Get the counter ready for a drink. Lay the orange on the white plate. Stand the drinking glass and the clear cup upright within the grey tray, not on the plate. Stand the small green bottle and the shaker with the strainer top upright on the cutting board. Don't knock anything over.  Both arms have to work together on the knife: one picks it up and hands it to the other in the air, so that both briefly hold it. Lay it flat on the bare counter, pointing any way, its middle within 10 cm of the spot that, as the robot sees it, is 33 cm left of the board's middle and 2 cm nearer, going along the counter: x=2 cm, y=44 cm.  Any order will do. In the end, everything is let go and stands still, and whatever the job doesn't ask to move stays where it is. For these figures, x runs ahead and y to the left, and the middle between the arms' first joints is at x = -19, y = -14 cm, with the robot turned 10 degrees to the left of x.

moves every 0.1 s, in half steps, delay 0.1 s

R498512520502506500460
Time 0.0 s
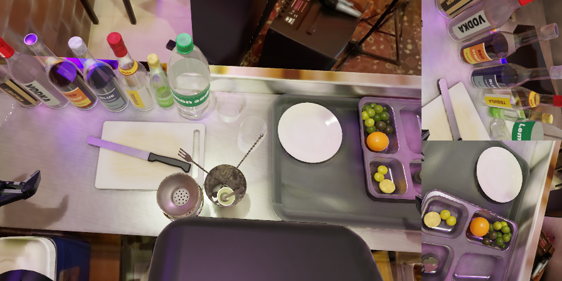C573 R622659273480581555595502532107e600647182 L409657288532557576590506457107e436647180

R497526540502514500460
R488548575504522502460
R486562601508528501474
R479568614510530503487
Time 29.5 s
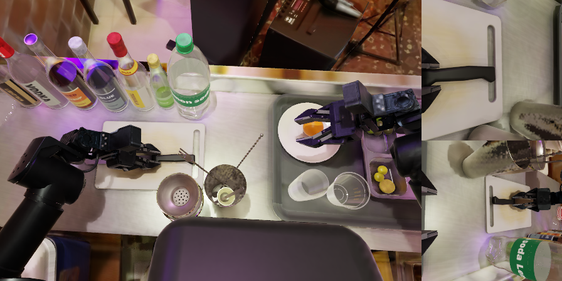C573 R555669306423563497498503600043e619638225 L471699296566575506507501400022e410643212

R363514493501462510500 L519500466498444498490
R367520489501464508500 L520500468498444498490
R371524488500468506500 L516500473498456498490
R374528486500470506500 L514500477498468498490
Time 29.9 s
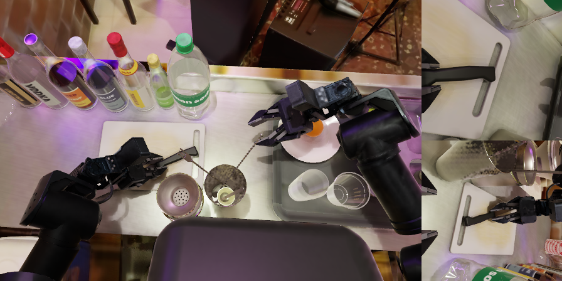C573 R529673305422559478473501596043e605644238 L474699292559574531545501411022e418646196

R379530488500470504500 L507500487498484498523
R383534489500472502500 L507500491498496498523
R385536489500474500500 L502478496498500500521
R387538489500476500500e420484559 L500458498500500500506
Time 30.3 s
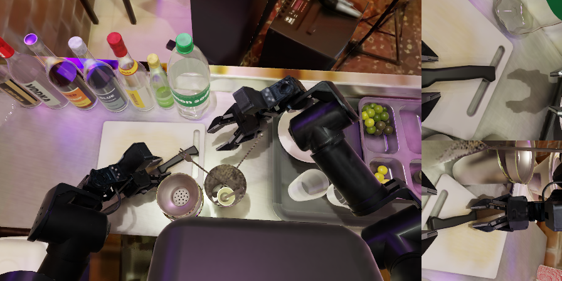C573 R506680302427557463455500589043e590645248 L476698290556574536555500416041e423647191

R404542484500482500500e437482545 L485420493497500508505
R426548482502488498500 L469396484491500515505
R452542482500494498500 L473398486495502514500
R466532483 L477422486495502514500
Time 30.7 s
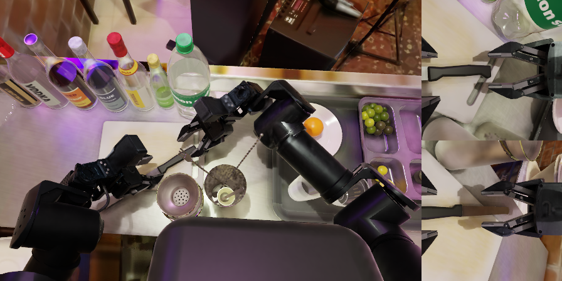C573 R489689299431557456446500584043e578644255 L472684287551580532555499417047e418645195

R485518491 L489460491497502508500
R493508493e504494506 L500482502
Re507494507
R504504502
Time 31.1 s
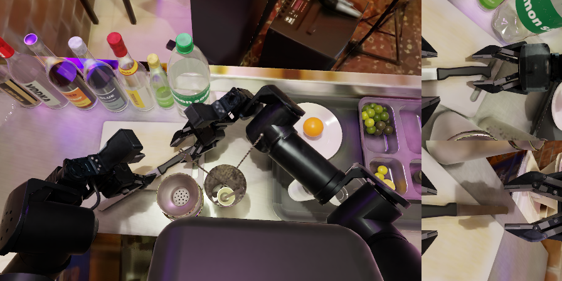C573 R486692297431557455446501584043e575644255 L470676286547583531555500416048e412643202

hold
hold
hold
hold
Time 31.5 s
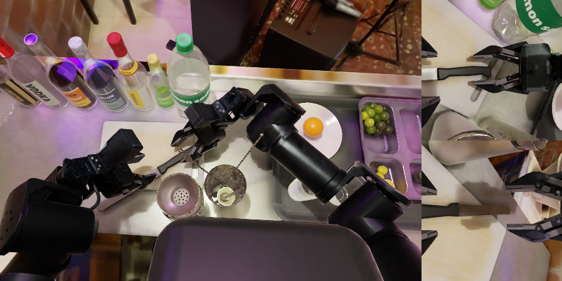C573 R486692298431557455446500584043e575643256 L469676286547583531555500416048e412643202

R500510498
R502518498
R500526496
R496528496
R496524494e499492510
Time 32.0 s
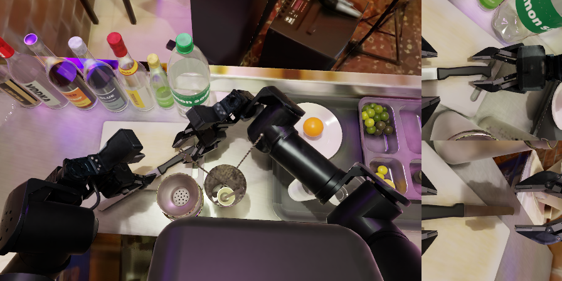C573 R486696298431557455446500584043e575643256 L469676285547583531555500416048e412643202

R496516496e503490512
R504510502502498498460
R502504502502500500460
R500502500500500500469
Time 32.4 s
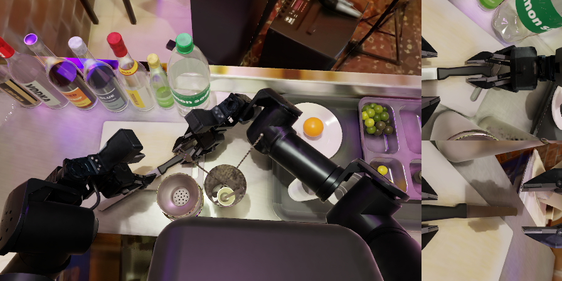C573 R486698297431557455445500584027e574642257 L469676285547583531555500416048e412643202

R502500500500500500479
R502500500500500500479
R500500500500500500479
R500488500
R500476500
R500454500
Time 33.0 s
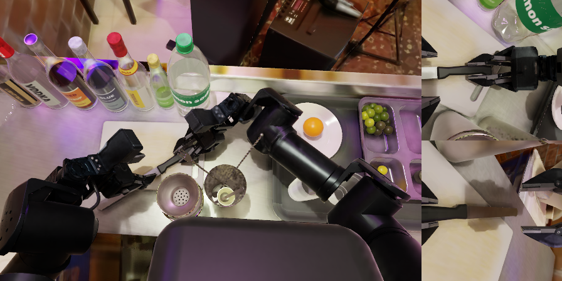C573 R486697297432557455445500584022e575642257 L469676285547583531555500416048e412643202

R500436502
R500442504
R500456504e525486512
R502478504e517488511
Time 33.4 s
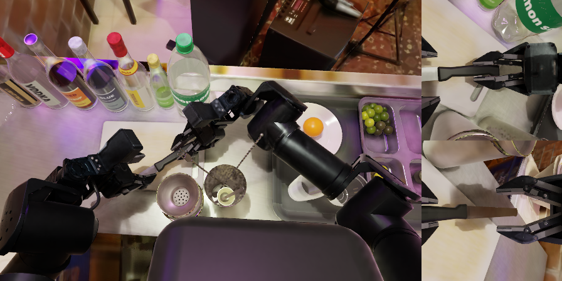C573 R485687296431557455445501584022e579641257 L469676285547583531555500416048e412643202

R504494504
hold
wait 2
L504510504
L509518509
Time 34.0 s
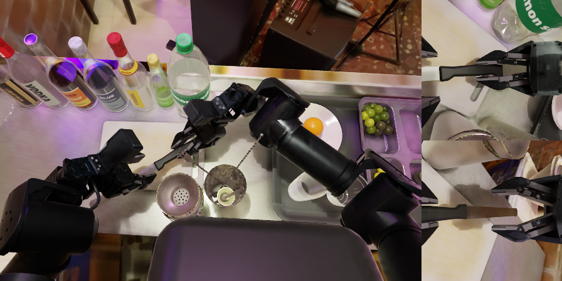C573 R486686297431557455445500584022e581640259 L470676285547583531555500416048e412643202

L517534517500498500500
L524544520500496500500
L524544518
L521536514
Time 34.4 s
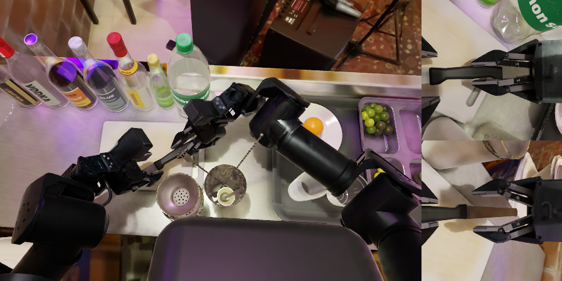C573 R486686297431557455445500584022e581640259 L473683288547583531556500417048e415646203

L513524511
L509516507e522512498
L504508506500498502460e518510497
L506506500500500500460
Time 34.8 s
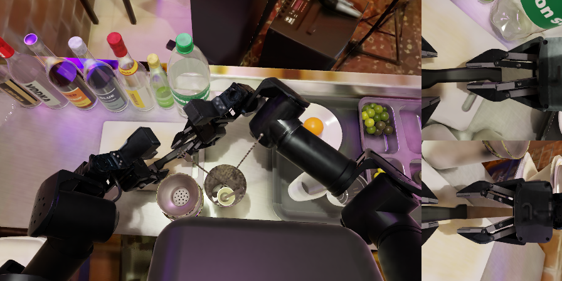C573 R486686297431557455445500584022e581640259 L475687290546583531556500417043e418648204

L502502500500500500463
L500502498500500500479
L500502498500500500479
L500502500500500500479
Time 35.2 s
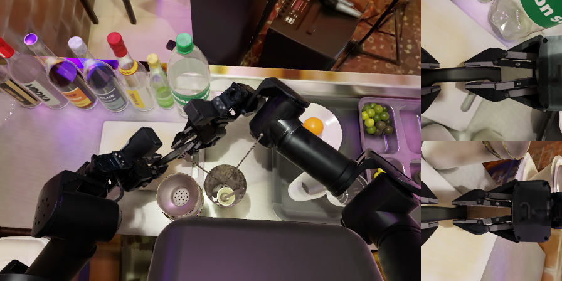C573 R486686297432557455445500584022e581640259 L476687290546583532556501417022e419649204

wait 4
R498498500500500500527
R498498500500500500527
R500498500500500500523
R500500498500500500507
hold
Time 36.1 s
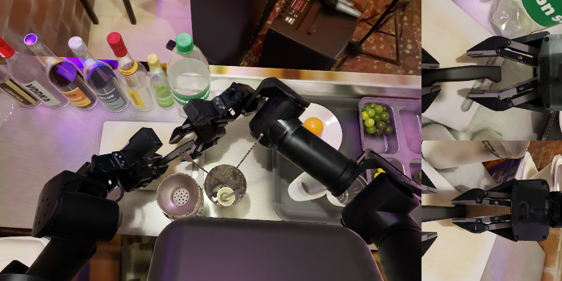C573 R486685297431557455445500584047e581640259 L476688290546583531556501417022e419649204

hold
hold
R513496507 L483500489
R523492514 L468500479
R548486526500504500500 L439500467
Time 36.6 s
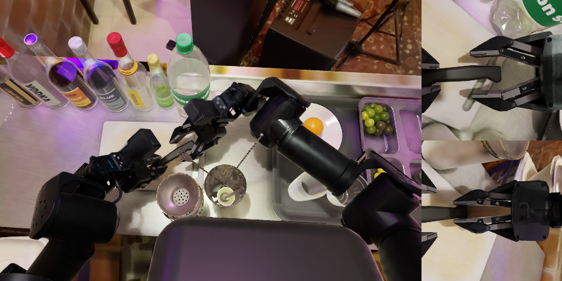C573 R487685298431557455445500584048e583640258 L473688289546583532556501417022e418647199

R567484531 L419502460
R588488525502512498500 L394508480
R597492514502520498500 L382510504
R605500506500522500500 L370514527
